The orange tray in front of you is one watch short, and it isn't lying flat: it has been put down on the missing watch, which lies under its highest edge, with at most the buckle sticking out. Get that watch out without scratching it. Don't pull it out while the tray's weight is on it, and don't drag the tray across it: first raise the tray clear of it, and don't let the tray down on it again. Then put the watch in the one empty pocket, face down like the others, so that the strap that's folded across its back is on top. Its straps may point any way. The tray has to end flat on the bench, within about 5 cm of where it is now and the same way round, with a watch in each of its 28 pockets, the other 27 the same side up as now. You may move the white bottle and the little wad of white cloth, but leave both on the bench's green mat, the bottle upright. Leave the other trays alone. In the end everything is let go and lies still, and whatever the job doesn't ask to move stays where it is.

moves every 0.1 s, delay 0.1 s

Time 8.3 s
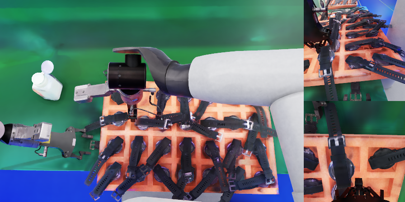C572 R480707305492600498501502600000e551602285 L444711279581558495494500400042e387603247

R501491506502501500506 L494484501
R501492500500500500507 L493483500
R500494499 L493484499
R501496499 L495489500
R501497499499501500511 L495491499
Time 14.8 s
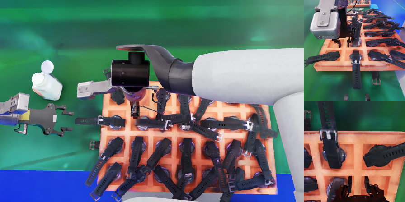C572 R482707307492600500502500600028e553603285 L432702295579561502502501400039e386599247

R499502498
hold
hold
hold
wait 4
R500500499500500500472 L499506489499502499500
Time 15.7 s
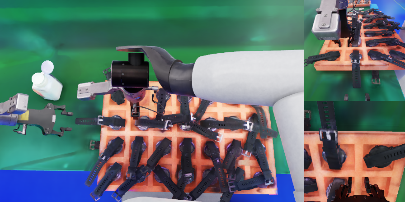C572 R482708307492600500502501600028e553604285 L431702295579561502502501400039e386600246

R500500500500500500472 L498511478499505498500
R500500500500500500484 L498514474499505498500
R500499501500500500485 L500514475499505498500
R500499501501500500485 L501509486499503499500
R500499501501500500485 L506508491
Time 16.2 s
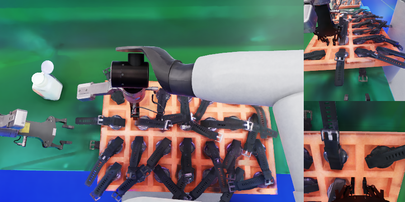C572 R482708306492600499502501600016e553604285 L431707285581558495495500400039e386602247

L510508492500501499500
L511507489
L510506492
L509504496
L507503497
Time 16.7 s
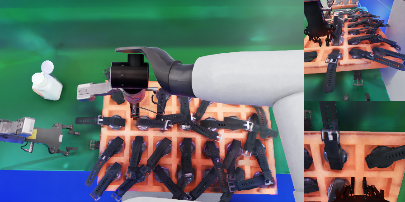C572 R482708306492600500502500600016e553604285 L435710281582558494493500400039e387603247

L507503497
L507503497
L506503497
L506503498
L504502498
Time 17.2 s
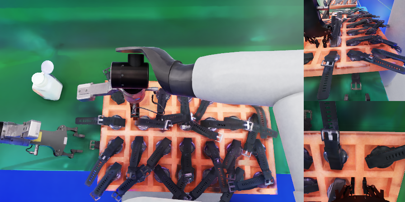C572 R482708306492600500502500600016e553604285 L438712280582558494493499400039e387604248

L502501499
hold
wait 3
R500498500
R501495500499500502490
R501494500
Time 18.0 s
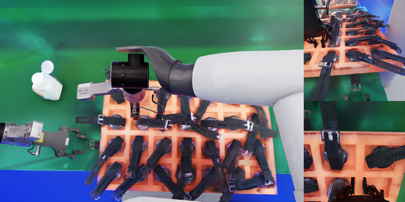C572 R482707307492600500502500600016e553604285 L439712280582557494493499400039e387604248

R501494499500500502490
R500494498
R500494498500500502490
R500493499
R500493499499500502490
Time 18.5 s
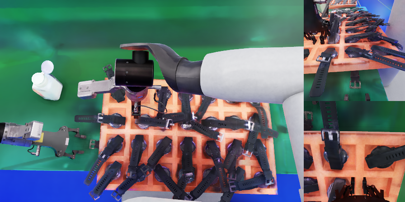C572 R482704307489599501502500600016e557602285 L439712280582557494493499400039e387604248

R500496499
hold
R499500498
R499500498
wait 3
L511499501
L519498501
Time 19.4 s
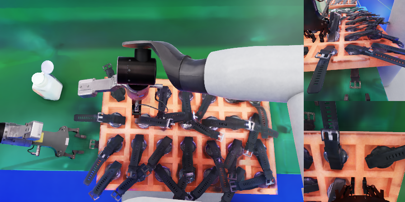C572 R483703307487599500502500600016e558601285 L439712280581558494494499400039e387604248

L518497501
L514498501
L514498501
L514498501
L510498502
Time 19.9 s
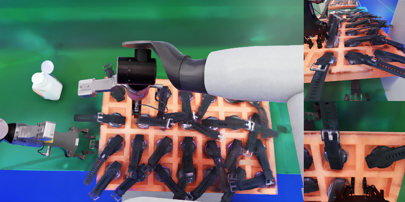C572 R483703307487599500502500600016e558601285 L447712279581558494494499400039e387603249

L508498502
L508499501
L509499501
L509499501
L508498501
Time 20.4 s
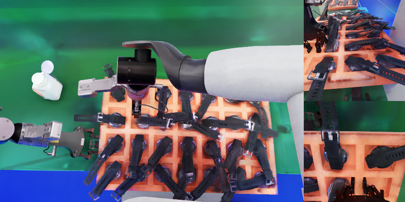C572 R483703307487599500502500600016e558601285 L451712279582558494494499400039e388603250

L504498500
L502499501
hold
hold
hold
L500499501500500500461
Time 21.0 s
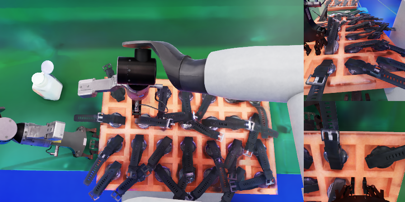C572 R483703307487599500502500600016e558601285 L452712279582557494493499400039e388603250

L500499500500500500461
L500500500500500500473
L500499501500500500480
L500499501500500500480
L500500501500500500480
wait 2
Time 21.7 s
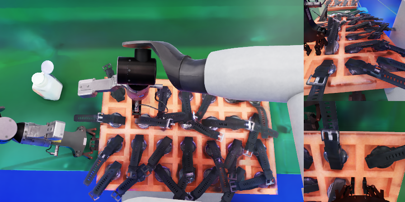C572 R482703307487599500502501600016e558601285 L452712279582558494493499400020e388603250

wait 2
L500497499500500498490
L499494499500500496490
L484496500
L469499501
L462501502
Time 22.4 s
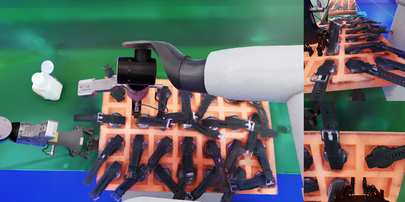C572 R482703307487599500502501600016e558601285 L449710280584554493493499400020e388603249

L461501501
L473502500
L472502500
L467499500
L474500501
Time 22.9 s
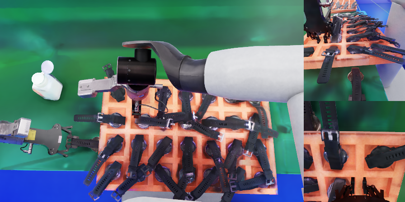C572 R482703307487599500502501600016e558601285 L433709281584554494493499400020e387604247

L484488499500500503490
L488473499500501504490
L492475503
L497479505502497500490
L499480500500495500490
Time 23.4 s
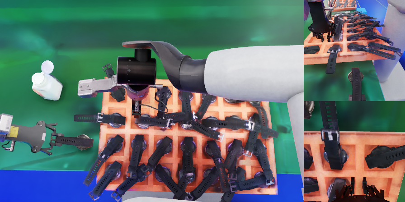C572 R482703307487599500502501600016e558602285 L425701281582558494493499400020e384601239

R499507500500500498490 L499477501501494500490
R499514500500500496490 L500476503501494499490
R499518500501500495490 L502476505502494499490
R499519500501500495490 L503478505502493499490
R500516501500500495490 L508477511504490497490
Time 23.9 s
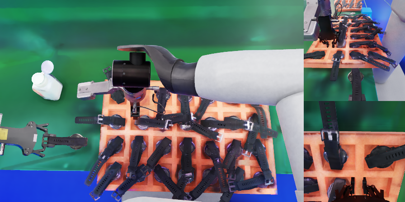C572 R482707307492600500503501600016e554604285 L424693279580560499502496400020e380605218

R500513501500500496490 L508479512504490498490
R500510501501500497490 L509486507501490500490e506507476
R500509500 L511491505500489500490e505502478
R500505499 L513495504500487500490
R501502500 L514497506500486500490
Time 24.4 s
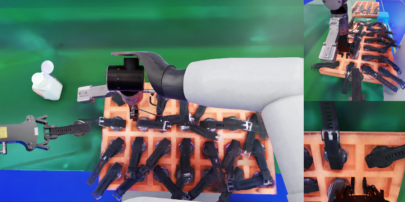C572 R481713307496600500503500600016e549608284 L429685284579558517522499402020e382617200

R501501500500500499514 L516497507500486500490e508503479
R501501500500500499509 L516498507500487500490e507502481
R501502500500500499507 L518500506499487500490
R504503500 L518500507500487500490
R503487500 L519500507500489500490
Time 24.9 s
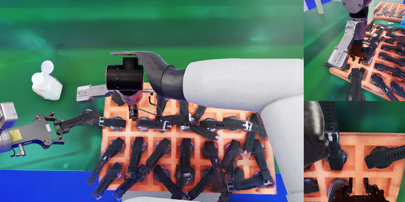C572 R481712307496600500503500600024e549608284 L436684289572559537546499411020e386620190

R503471500 L519501506500490500490
R501473503 L515501503499493500490
R503473504 L516501504499493500490
R506468502500501501500 L519503507500491500490
R505474504 L517501504500495500490
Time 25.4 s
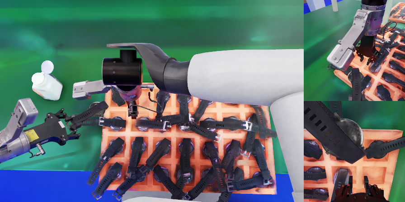C572 R482701306496600499503501600024e553602285 L444685292564560548561500420020e388622186

R513479508502503503509 L516501504499495500490
R522477508501504506509 L518502508500493500490
R521480508501504505507e533482501 L518501505500495499490
R522483509501505506514e534482498 L517501504500496500490
R529483511502506507513 L517502506500494500490
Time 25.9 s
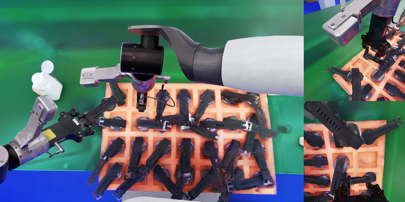C572 R489690308488599501508500600035e567595285 L451687295558561555569499428020e388624187

R534483514502507508509 L520502506500495500490
R530483511502506509515 L519502506500495500490
R531482511502507509513e543484487 L520501506500494500490e504517507
R530483510501507508508e539483485 L519501506499495500490e505519507
R531484512502506506514 L519500507500495499490
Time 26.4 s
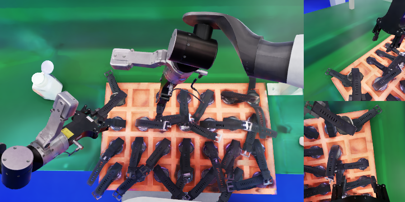C572 R503682313474596506520500598057e588590280 L459689298550562560577500436020e389630190

R527486510501506506513 L516500507501495499490
R524489508501505506509 L515500504500496499490
R519491506501504505500 L512500504500497500490
R515494505501503503500 L510499504
R508497503 L510500504500498500490
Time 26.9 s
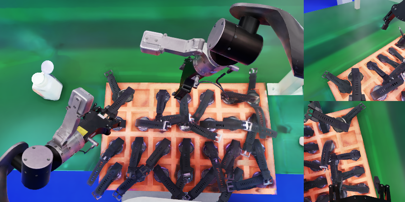C572 R514676316465593510528500596070e602588273 L465690300546562564582499442020e392637193

R504499501 L509500504500497500490
R502500501 L510499504501497499490
R502500501 L509499504501497500490
R502500501 L509500503
R502501501 L509499503500498499490
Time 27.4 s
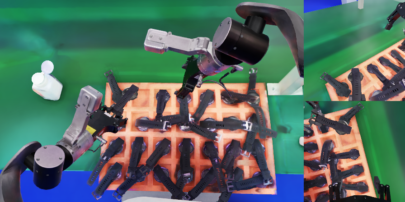C572 R515675316464593511529500596070e604587272 L469690302542563566584500446020e395643194

R502501501e498494499 L507499503
Re498494500 L505499502
L503499501
hold
hold
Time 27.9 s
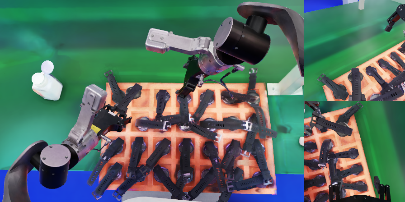C572 R516675317464593511529500596070e604586272 L471690302542562566585499448020e397646195

hold
hold
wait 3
L504511500499499502490
L508520500498499502490
L510522499497499501490
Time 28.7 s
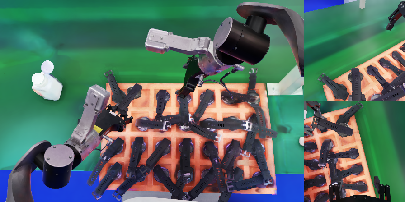C572 R516675317464593511529500596070e604586272 L472693302540563566586500449020e398648195

L505512500
L504510500
L502512501499500500490
L502513500
L501508500
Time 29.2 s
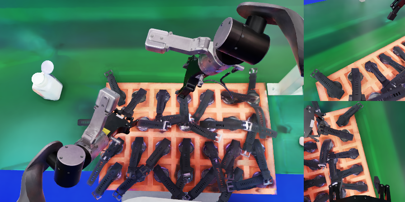C572 R516675317464593511529500596070e604586272 L475700302538566565586500449020e400651197

L501507500
L501507500
L501507500
L500507500
L500507500
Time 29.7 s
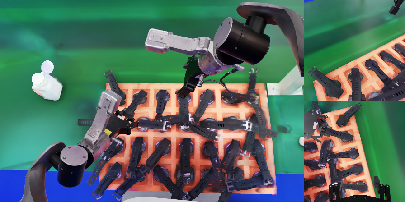C572 R516675317464593511529500596070e604586272 L475704302538566565586500449020e401652197

L500504500
hold
hold
hold
L501500500500500500514
L501500500500500500512
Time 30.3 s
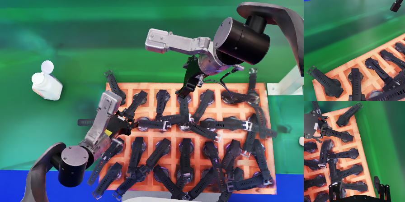C572 R516675317464593511529500596070e604586272 L475705302538566565586500449020e401652197

L500500500500500500510
hold
L498489497
L497477495
L489470497501500500508
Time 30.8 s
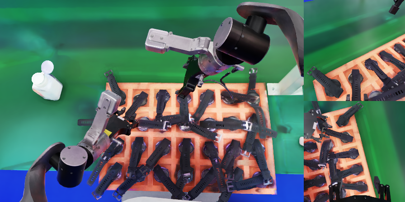C572 R516675317464593511529500596070e604586272 L475702302539566565586499449031e400651196

L482468500503500499508
L470466505505500498521
L463464508506500498517
L457464510507500498527
L458464510507500497518
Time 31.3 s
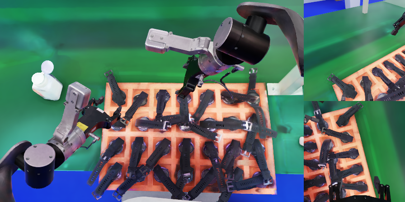C572 R516675317464593511529500596070e604586272 L463684304542558569586499449055e394640192

L472481506503499500511
L488495502
hold
hold
hold
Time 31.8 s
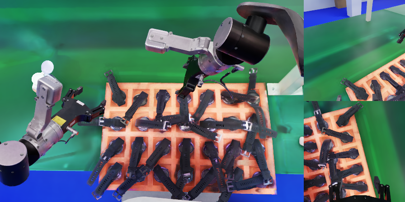C572 R516675317464593511529500596070e604586272 L454677307542555572586500449069e392634188

hold
hold
hold
hold
hold
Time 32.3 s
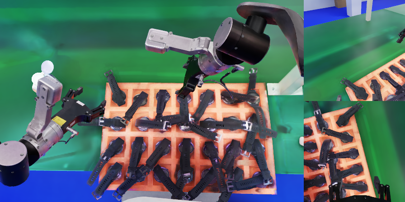C572 R516675317464593511529500596070e604586272 L454677307542555572586500449069e392634188

hold
hold
hold
hold
hold
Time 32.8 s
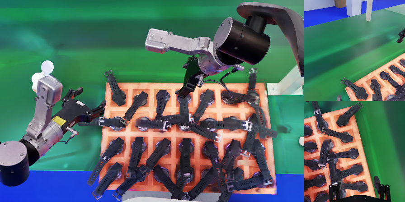C572 R516675317464593511529500596070e604586272 L454677307542555572586500449069e392634188

done
